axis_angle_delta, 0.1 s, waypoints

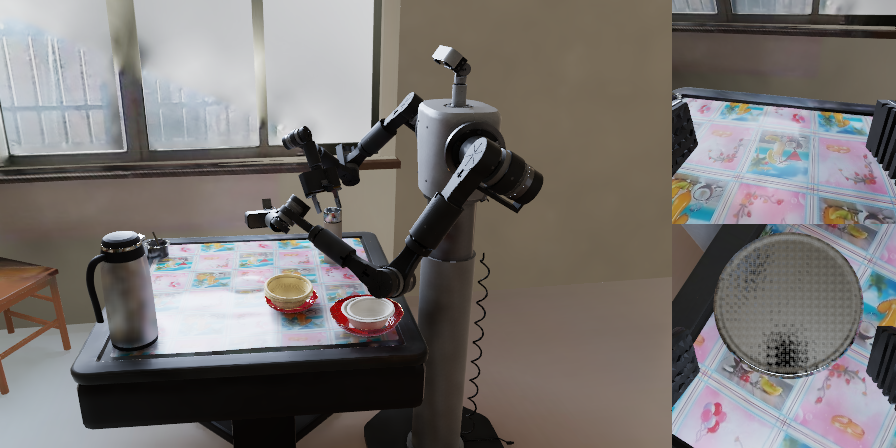R 378 -245 201, -26 43 -87, 87 50 -1, 80. L 606 -61 247, 18 -96 -20, -98 -18 0, 80. Camera 567 1775 878, -10 -93 -34, -99 11 0

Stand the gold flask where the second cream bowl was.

right position: 0.3 -0.4 0.8; rotation: -0.39 -0.42 -0.82 0.6
left position: 0.0 0.0 0.0; rotation: 0.78 0.48 -0.40 0.7
